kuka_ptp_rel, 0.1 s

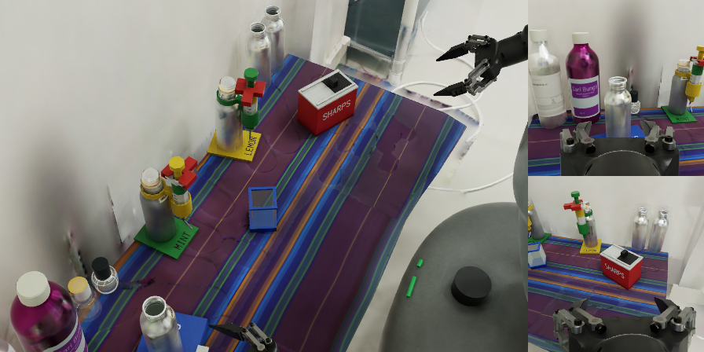R joints -112 79 73 137 16 -35 -42, 292 -329 165, 78 23 -59, 26 -96 -2, 97. L joints 97 -79 -53 -122 -15 17 17, 419 338 138, 94 -5 -33, -6 -100 -2, 74. Camera 141 676 1068, 29 -55 -78, -89 -46 0

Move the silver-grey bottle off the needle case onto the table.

L: PTP_REL {A1 -0.82, A2 0.04, A3 1.05, A4 0.88, A5 -0.14, A6 -0.86, A7 -1.00}
